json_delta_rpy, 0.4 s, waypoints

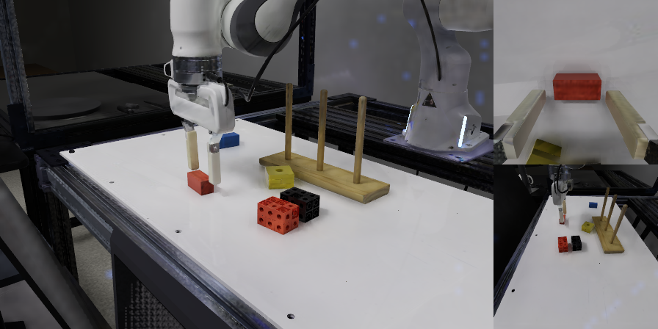R 620 -122 39, -1 1 -100, -10 -99 -1, 76. Camera 1068 589 352, -58 -74 -34, -79 62 0

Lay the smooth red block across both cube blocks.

{"arm": {"position": {"x": 6.8, "y": -1.5, "z": -19.1}, "rotation": {"roll": -0.2, "pitch": -0.4, "yaw": 0.0}, "grip": 0.99}}
